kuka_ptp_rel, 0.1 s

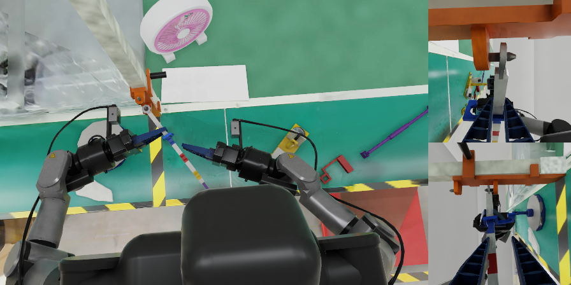R joints -6 -31 41 -91 36 -35 52, 288 66 163, 36 93 1, 0 1 -100, 34. L joints -7 42 -20 -76 -34 -67 -61, 335 127 184, 34 -94 0, 0 0 100, 14. Camera 129 3 1147, 17 -1 -99, -8 -100 0

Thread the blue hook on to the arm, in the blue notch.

R: PTP_REL {A1 -0.03, A2 0.16, A3 -0.03, A4 0.15, A5 0.08, A6 -0.10, A7 -0.01}
R: GRIP(33.2)
L: PTP_REL {A1 0.10, A2 0.07, A3 0.03, A4 -0.21, A5 0.00, A6 0.09, A7 -0.07}
L: GRIP(0.0)
